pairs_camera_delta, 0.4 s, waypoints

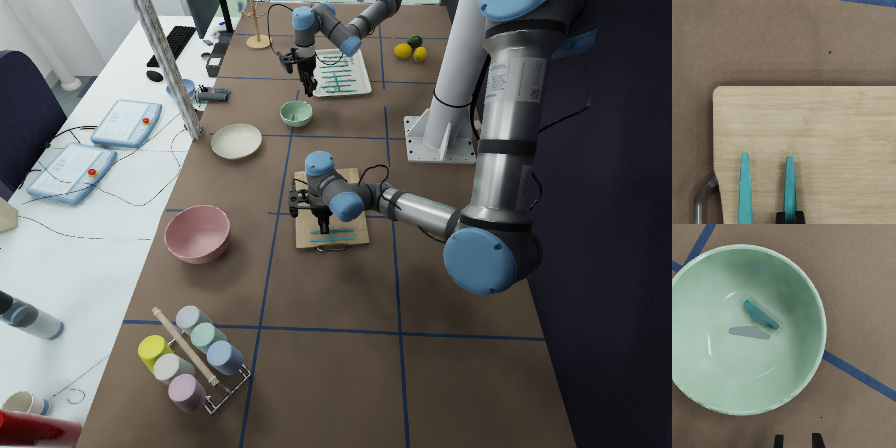R -115 -555 1483, 0 56 83, -49 -72 49, 22. L -39 19 1159, 1 57 82, -8 -82 56, 9. Camera 994, 0 -57 -82

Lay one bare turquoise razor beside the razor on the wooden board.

R: position x=+68 y=-54 z=+37 rotation rx=+0.0 ry=+27.3 rz=+39.7 grip=-1 | L: position x=+0 y=+0 z=+0 rotation rx=+0.0 ry=+0.4 rz=+0.5 grip=-9
